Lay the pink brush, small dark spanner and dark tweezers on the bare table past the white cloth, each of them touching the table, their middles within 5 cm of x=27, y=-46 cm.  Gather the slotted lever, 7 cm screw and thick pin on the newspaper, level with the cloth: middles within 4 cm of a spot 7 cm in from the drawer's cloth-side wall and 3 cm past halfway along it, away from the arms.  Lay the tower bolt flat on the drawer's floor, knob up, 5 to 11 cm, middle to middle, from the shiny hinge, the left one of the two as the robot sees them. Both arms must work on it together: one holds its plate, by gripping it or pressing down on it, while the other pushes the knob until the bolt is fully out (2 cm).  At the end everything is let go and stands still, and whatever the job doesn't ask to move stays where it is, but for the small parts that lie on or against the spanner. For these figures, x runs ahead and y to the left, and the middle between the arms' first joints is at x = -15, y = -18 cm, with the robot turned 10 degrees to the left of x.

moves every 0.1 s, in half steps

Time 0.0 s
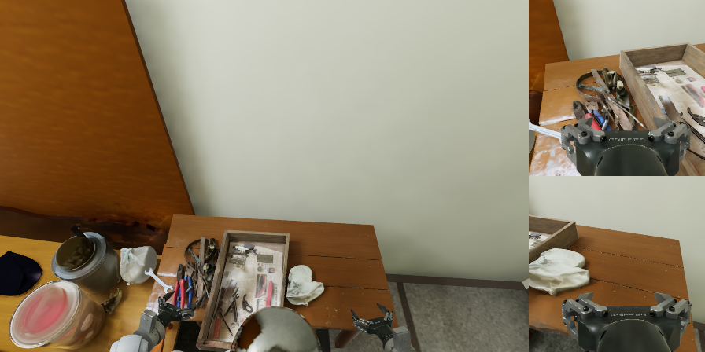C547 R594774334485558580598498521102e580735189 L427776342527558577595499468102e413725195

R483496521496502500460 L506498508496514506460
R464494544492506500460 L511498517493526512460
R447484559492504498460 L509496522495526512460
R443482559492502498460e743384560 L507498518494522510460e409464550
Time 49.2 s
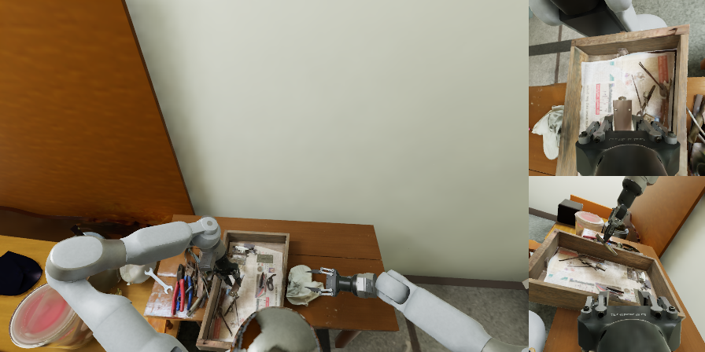C547 R538754349418549529513466593050e647679261 L474768346530592477405532504032e387654316

R451478472515504527500 L528446505475484481490
R451478470515502527500 L526448503475484481490
R449478471517502527500 L528450501473484481490
R449482473515504527500 L532448502473484479490
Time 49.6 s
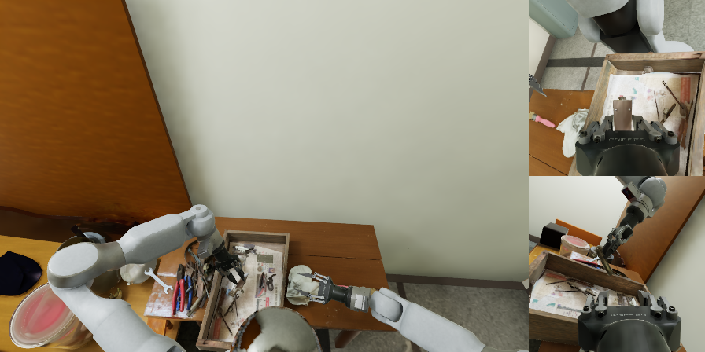C547 R529749345411527537523457587050e647682260 L480757345545581463411543485032e382665315

R449484473515502527500e497498556 L532448502475484479490
R449486475515500525500e495506570 L528448501475484479490
R453486486515502525500 L528450499473484479490
R454486490515502527500 L528450499473484481490
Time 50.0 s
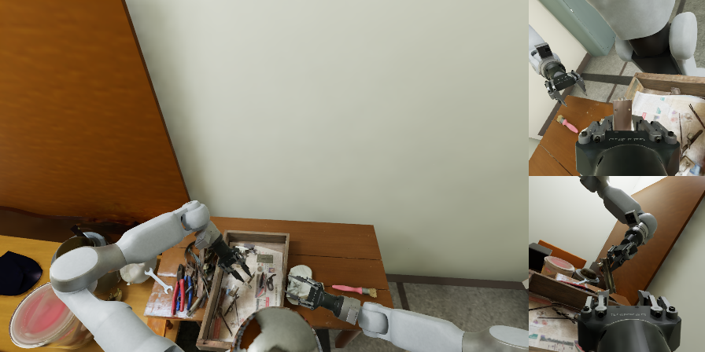C547 R519744342409504541534451580050e646682273 L487747344561565455421551465032e380672315

R456492494515502527500 L526450499473484481490
R458494498515502525500 L526450499473484481490e490528494
R474500499507500514500e486542537 L512474499485490489490e490530492
R480500503505500512500e487542527 L514474499489492489490
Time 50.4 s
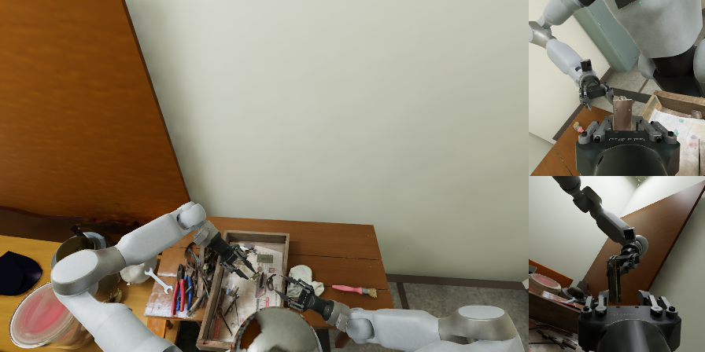C547 R512741341411484542544450574050e641691289 L492738343573548452432552448032e379676314

R482494509511502517500 L518466497485490487490
R478496507509500514500 L518468497483490487490
R486502505506500508500 L510480498490494492490
R488498505506500506500 L508484500492496494490e494524494
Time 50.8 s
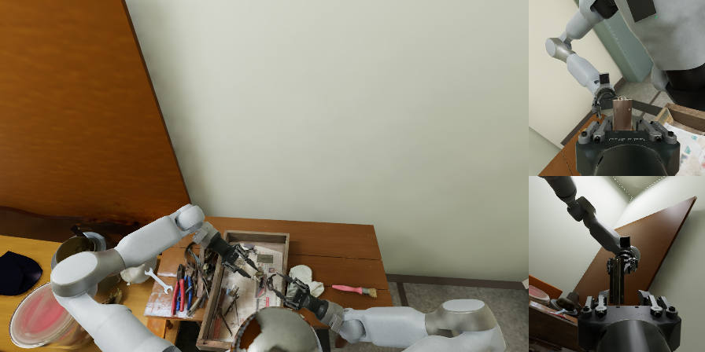C547 R508740343413474542549449571050e638698295 L495733343579538452439551440032e378678314

R488498507506502508500 L510480500492496494490e492526494
R488498507506502508500 L508480500492496494490
R490502505504500506500 L506482500494496494490
R492500506504500504500 L506486498494496494490
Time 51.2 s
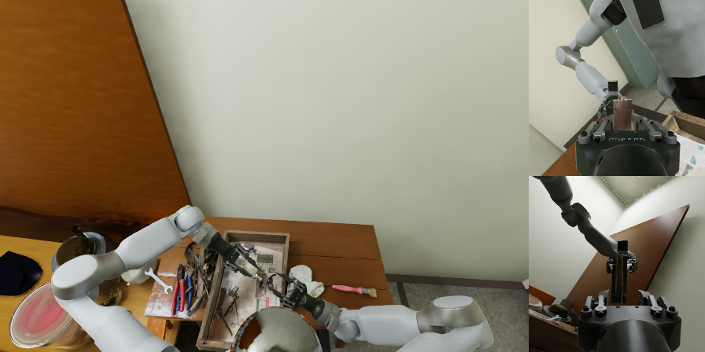C547 R506739344415468541552450569050e636702299 L496731343582532452442550435032e378681313

R492500506504500504500 L508484498494496494490
R490500505504500506500 L508484496494496496490
R492500506504500504500 L506484496494496496490
R494500504 L504490496
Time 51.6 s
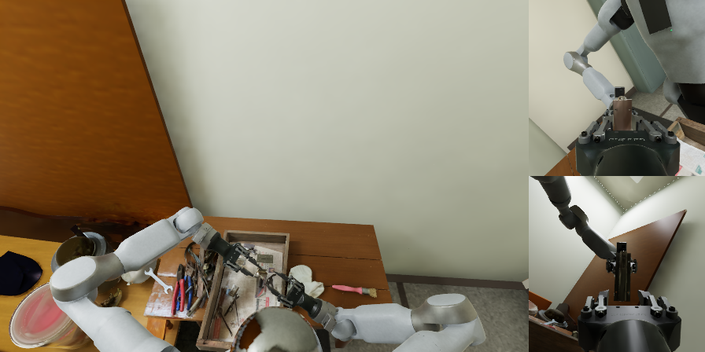C547 R505739344416464541554450568050e634704301 L497729342584529453445549432032e377682312

L502494498
L502496498
L502494498
L502494498
L502494498
L502496500
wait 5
R490494504498500502500
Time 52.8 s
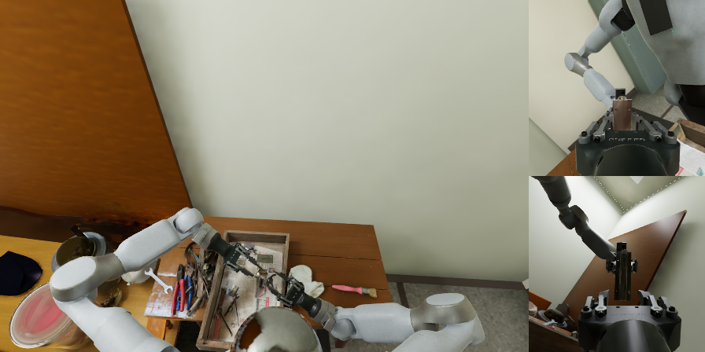C547 R504739345416464541554450567050e633705302 L498728342584528453446549432032e377682312

R478486505496500504500
R468480502496498504500
R466478502496498504500
R480484499
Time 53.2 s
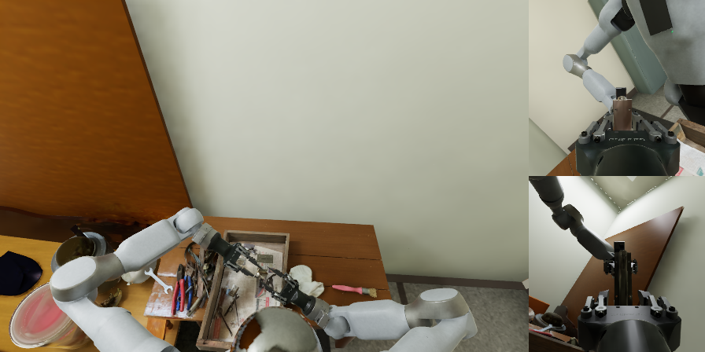C547 R499736347417464542556453569050e631705305 L498728342584528453446549432032e377682312

R492492496
R498498496
R498498496
hold
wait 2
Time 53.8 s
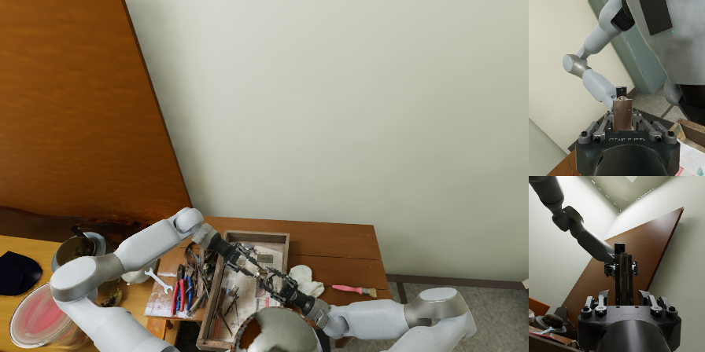C547 R499735346417463542556454569050e631705305 L498728342584528453446549432032e377682312

R500500500500500500466
R500500500500500500466
R500500500500500500476
R498500498500498500485
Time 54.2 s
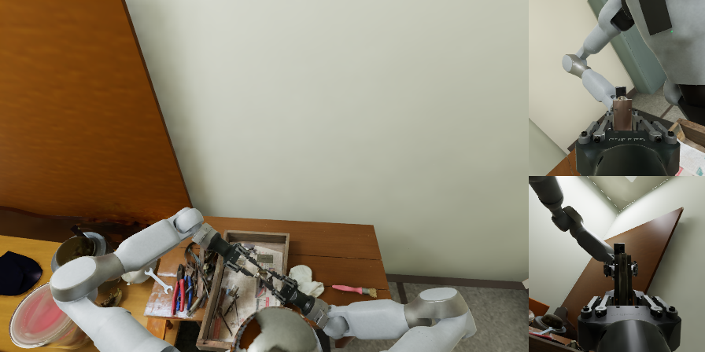C547 R499735347417463542556454569032e631705305 L497728342584528453445549432032e377682312

R498500498500500500485
R498500498500500500485
hold
L500498500500500500514
L500498500500500500514
R508518500495494486490 L481496511496490506511
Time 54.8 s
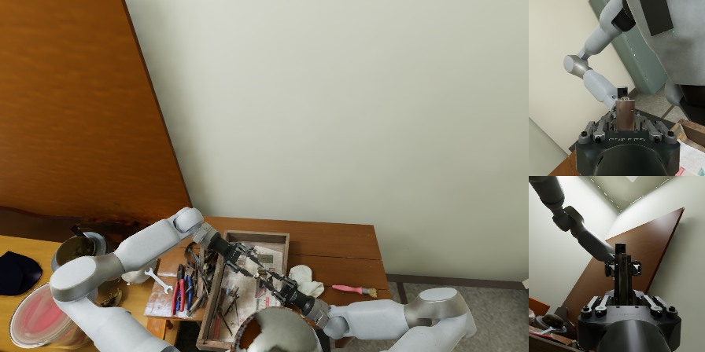C547 R499736346416465542554453570032e631704305 L497728343584528454446548431043e376682311

R520534505491488472490 L463498522491480514500
R521538511494488466490 L457500526491472516500
R515530519494490468490 L461512518491474516500
R501530522494488466490e511450489 L463530510489476517500
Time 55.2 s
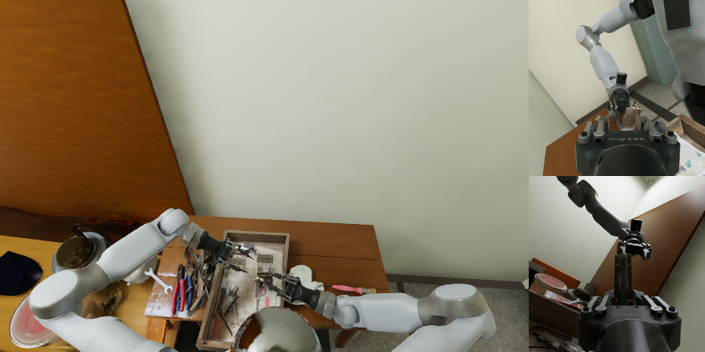C547 R501746347406491534534447578032e634692303 L489728349589535469457538418045e371681301

R495530528494488466490e504460496 L467540510489474517500
R490524534496490468490 L472548507489474517500
R486526533496488468490 L474552505489474517500
R486530531496486468490 L476554503489476515500
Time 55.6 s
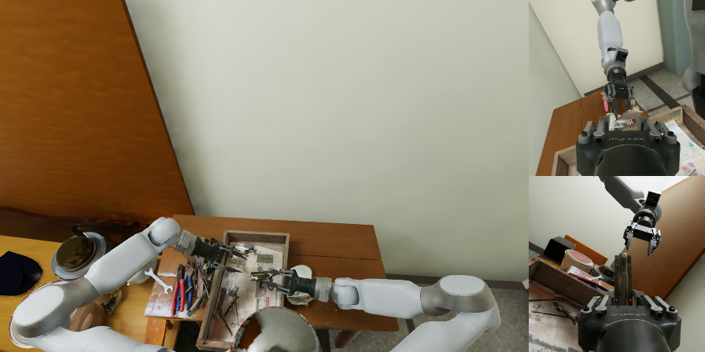C547 R498754352404516525512446583032e633683306 L484737353589543485471527408045e367682292

R486532533496488468490e478468531 L476556503489476515500
R486532533496488466490e474472531 L476558503487474517500
R484528535496488468490 L476558501487474517500
R484526537496488468490 L476558501487474517500
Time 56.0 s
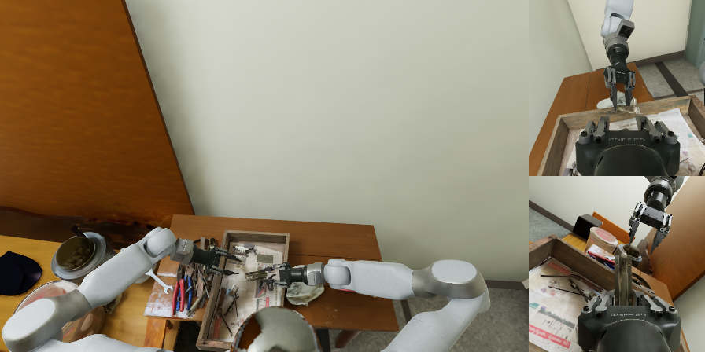C547 R495763356410541513491451587032e626676314 L478748356585553499488517402045e365684285

R484530537496488468490 L478558501487474515500
R484528537496488468490 L478558499489476515500
R484530537496488466490 L478558499487476517500
R484530539496488466490e436480549 L480558499487474517500
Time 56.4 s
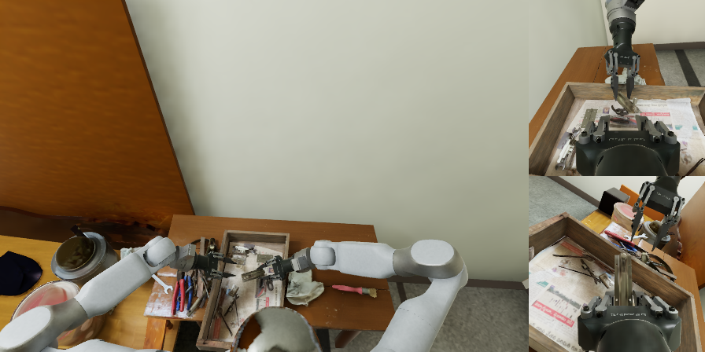C547 R493771361423564502470461587032e613668325 L474759359577563512507510401045e364685281

R482528539496488468490e432488549 L482558499487474515500
R480528539493490470490 L486560497487476515500
R480530537496488468490 L488558497487476515500
R480530541496488468490 L494560494487474517500
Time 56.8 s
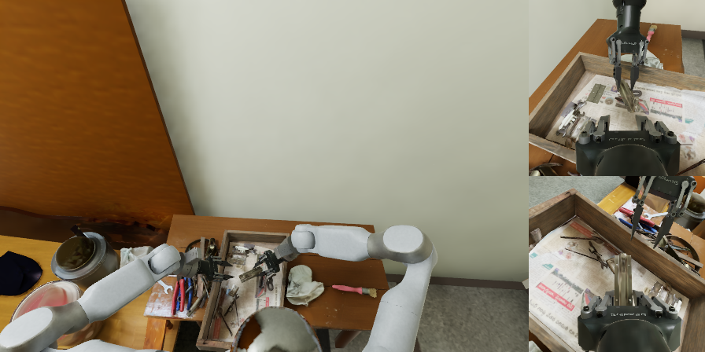C547 R490779365441580491454476585032e597666335 L470770362565573522527504404045e364685281

R480530541496488468490 L496560494487474517500
R482534541496488468490e410524538 L502560490487476515500
R482536535494488466490e412540534 L502562494487476515500
R478540533495492474490 L506560490487478515500
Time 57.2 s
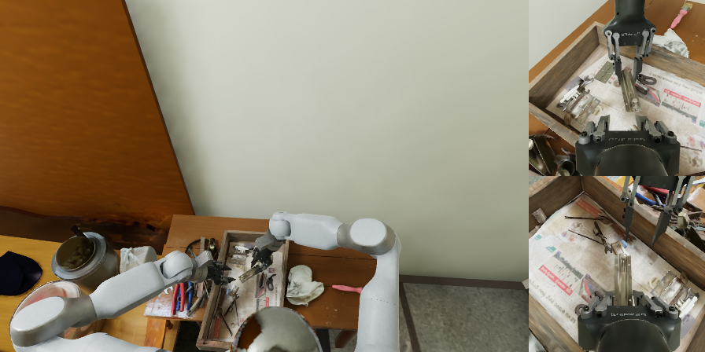C547 R488787370465592481441494581032e579670342 L469782363551581528546501411045e366685289

R479538529497494480490 L506554492489480513500
R491532524499496484490 L507540488492486510500e516484547
R493528518500500494490e492552508 L505530488494492508500e516480539
R495524514e518558505 L502522494496494506500
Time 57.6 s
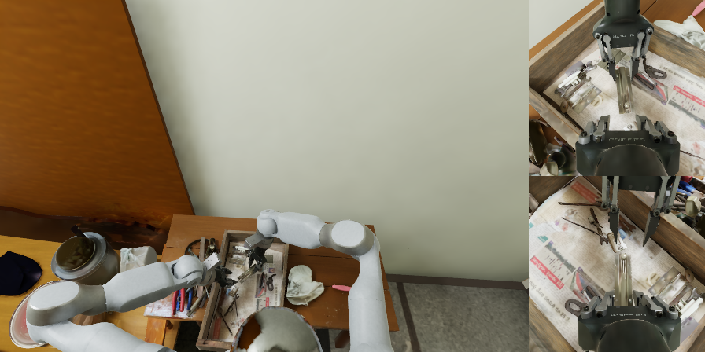C547 R487795373475595480438500579032e569677345 L470789363543586529555501417045e369683298

R494520506 L502520494496494504500
R494514508 L500518492496496504500
R496512508 L500516494496496504500e511484525
R496510506e512536499 L500514496e513478525
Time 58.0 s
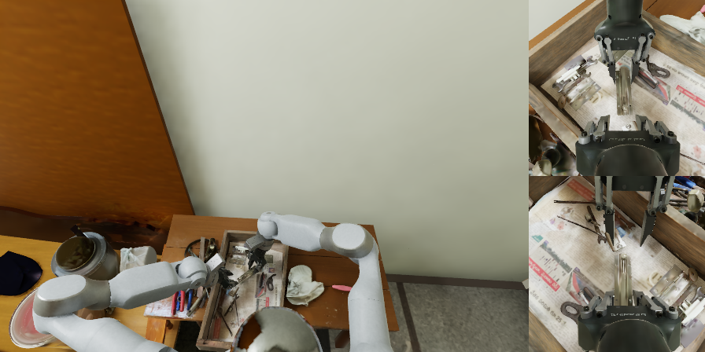C547 R486798373474594479439501579032e570682345 L471791363540587529559500419045e371681301

R498510506e516540499 L500510498498498504500
R494506506 L498512496498496504500
R496506508 L500510496
R498504508 L502510492496498500500
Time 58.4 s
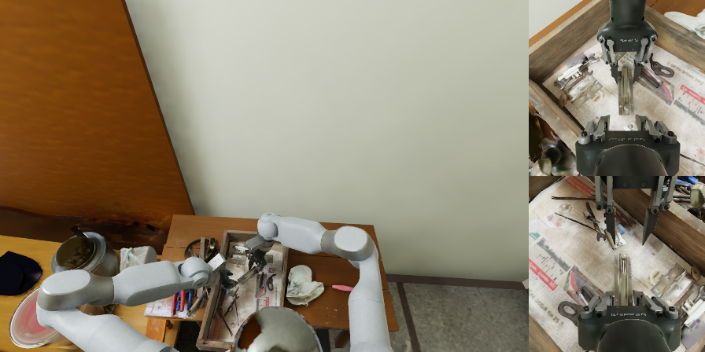C547 R486800374474594479439501579032e572688345 L470793363537588530560501420045e373680304

R496500506e506520498 L502508492e509482514
R496500506e506518498 L500504496e507482512
R498500504 L496502496
R500498506 L498504496
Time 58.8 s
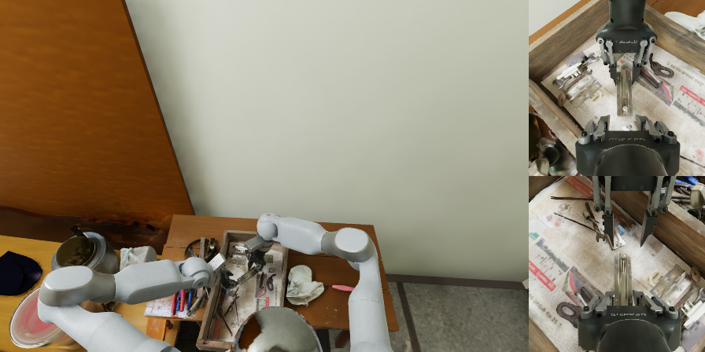C547 R486801374473594479439500579032e572690345 L471793363537588529561500421045e374678306

R500498506 L498504494
R500498506 L500502496
R500498504 L500502496
hold
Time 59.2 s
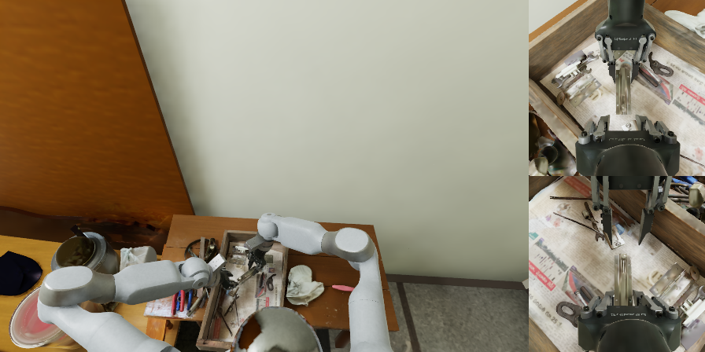C547 R486801374473594479439500580032e573690345 L471793363537588529561500421045e374678306

hold
hold
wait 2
R500502500 L502504500500500500462
R500504500 L502510500500500500462
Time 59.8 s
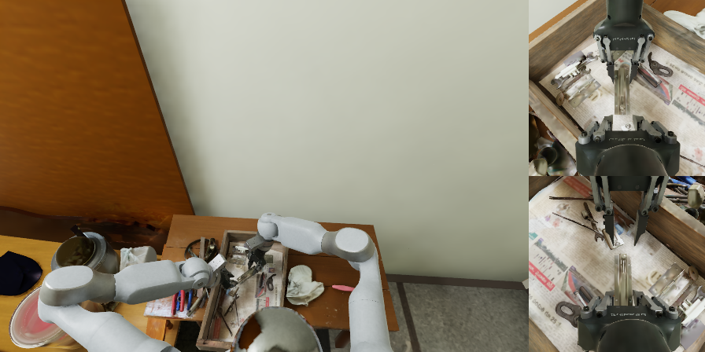C547 R486800374473594480440500580032e573690345 L471794363538588528561500421024e374677307

R500506500 L500514500500500502473
R500506500 L498514502500500502492e513484521
R500506500e506526496 L498510502e513480519
R500506498e506526496 L494506506
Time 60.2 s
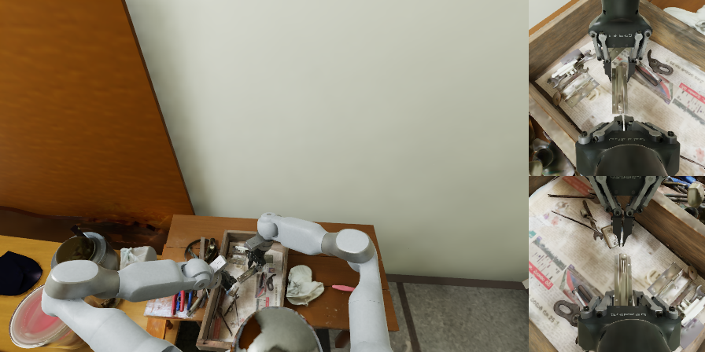C547 R486801375473594480439499579032e573692344 L472796362537588528560500420004e376675310

R500504496 L496502504
R502504496 L498500504
R502504496
R502502498
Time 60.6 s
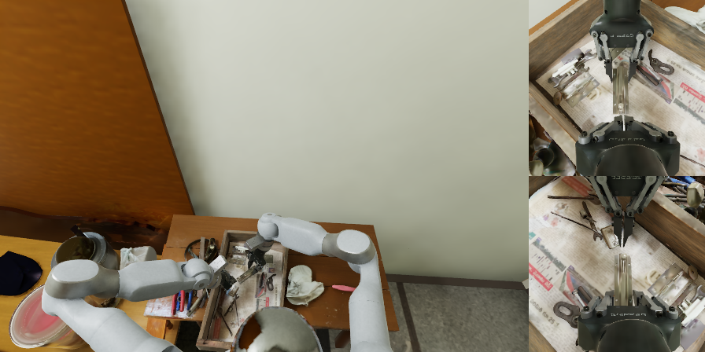C547 R486801375472594480440500580032e574694344 L471796362537588528560500420004e376675310

R502502498
R502502498
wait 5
L508502506
L515504513
L519504515
L517504515
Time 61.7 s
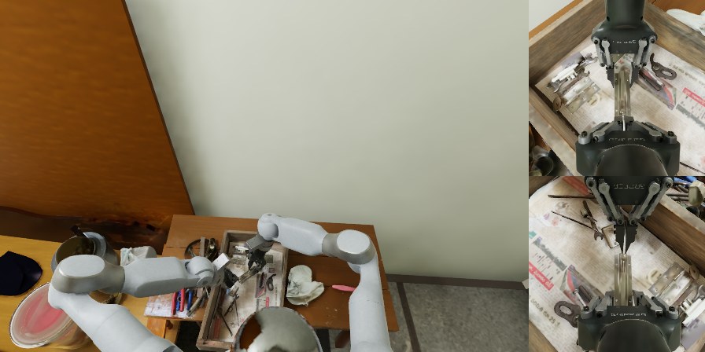C547 R486801375473594480440500580032e574694344 L474796365537589528561500421004e379675314

L517502513e525482529
L513500513e525478527
L510500508
L506500506
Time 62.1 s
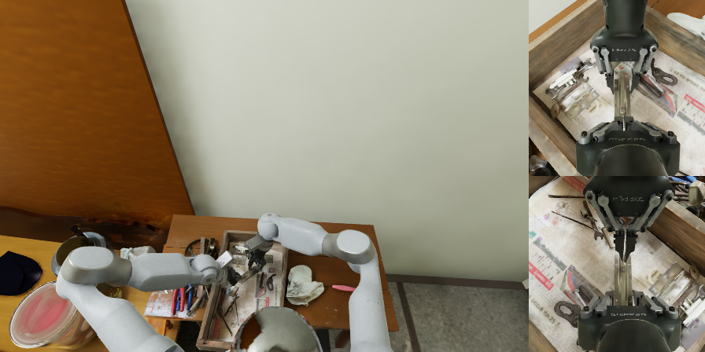C547 R486801374473594480440500580032e574694344 L477797367537589528561500421004e383672318

L506500506
L508500508
L510500508e517486517
L510500508e519484519
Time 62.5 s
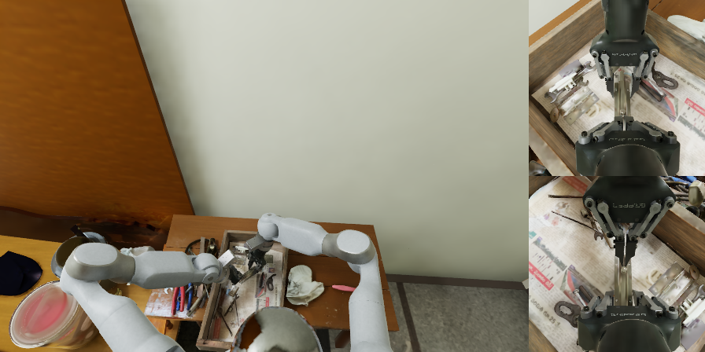C547 R486801375473594480440500580032e574694344 L478797368537589528561500421004e385671321

L506500506
L502500504
hold
hold
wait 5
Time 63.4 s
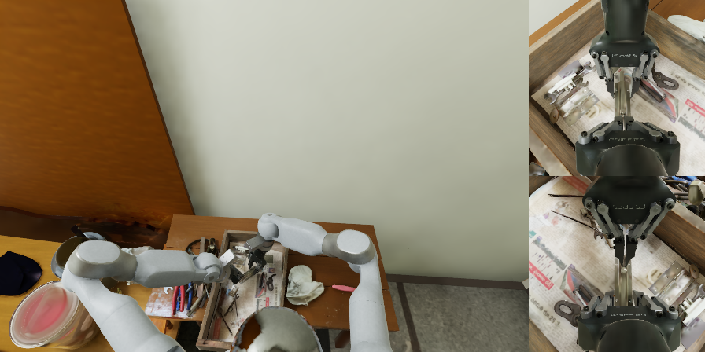C547 R486801375473594480440500580032e574694344 L479797368537589528561500421004e386669321

R498500498500500500514 L494484496502516500500
R498500498500500500511 L487468489502530502500
R502502502502498498509 L484456491502534502500
R504502504 L488454493500534504500
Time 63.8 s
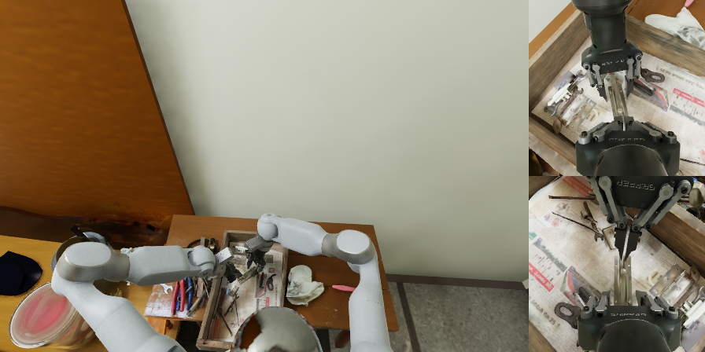C547 R485801374473594479439500579042e574694344 L477790366541589520542501409004e384664318

R502500502e506520496 L488456497500534504500e512448493
R504500504e510524496 L488460499502536504500e518448497
R500500498 L480468501502536504500
R504502502 L478472501500534504500
